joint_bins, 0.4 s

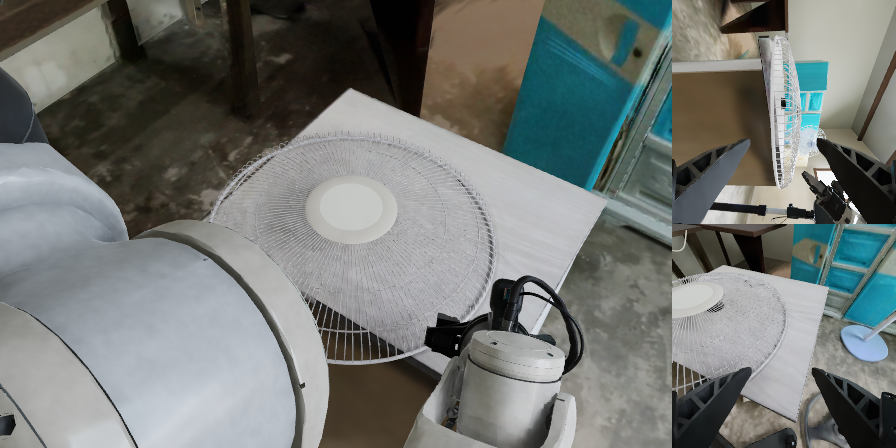R joints -110 -63 92 -111 10 40 22, 391 -225 89, 64 30 -70, 42 -91 0, 76. L joints 125 -105 -114 -73 -50 23 -64, 224 132 20, 95 -31 -2, 1 -3 100, 82. Camera -32 -323 758, 51 40 -76, 62 -78 1

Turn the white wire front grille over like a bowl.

128 128 128 128 128 128 128 236 127 136 142 138 113 118 129 255
